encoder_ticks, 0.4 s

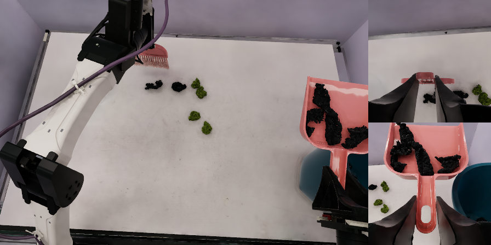R joints 48 24 44 -18 53 2, 212 -268 343, 100 -9 3, -9 -99 -4, 25. L joints -20 130 128 -28 -13 -8, 605 128 222, 87 -7 -49, -8 -100 0, 21. Camera 147 2 763, 34 1 -94, 4 -100 1
2596,2325,2545,1844,2651,2067,25,1816,3530,3501,1733,1905,1960,21

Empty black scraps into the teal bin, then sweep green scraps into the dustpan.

2414,2363,2717,1538,2561,2171,0,1816,3530,3501,1733,1904,1960,0
